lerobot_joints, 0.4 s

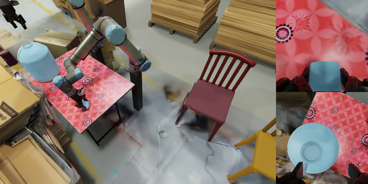R joints 76 -79 53 -65 -90 -35, 556 -309 491, 0 1 -100, -37 93 1, 88. L joints 70 -59 93 -109 -82 31, 597 267 40, -18 23 -96, 79 61 0, 62. Camera 836 1053 1059, -46 -40 -79, -62 78 -4
{"right_j1.pos": 75.7, "right_j2.pos": -78.7, "right_j3.pos": 52.9, "right_j4.pos": -65.0, "right_j5.pos": -89.8, "right_j6.pos": -35.3, "right_grip.pos": 100, "left_j1.pos": 69.5, "left_j2.pos": -59.2, "left_j3.pos": 92.7, "left_j4.pos": -109.3, "left_j5.pos": -81.7, "left_j6.pos": 31.3, "left_grip.pos": 71}

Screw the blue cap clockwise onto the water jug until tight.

{"right_j1.pos": 75.7, "right_j2.pos": -78.7, "right_j3.pos": 52.9, "right_j4.pos": -65.0, "right_j5.pos": -89.8, "right_j6.pos": -35.3, "right_grip.pos": 100, "left_j1.pos": 69.4, "left_j2.pos": -60.0, "left_j3.pos": 92.4, "left_j4.pos": -108.1, "left_j5.pos": -81.7, "left_j6.pos": 31.7, "left_grip.pos": 26}
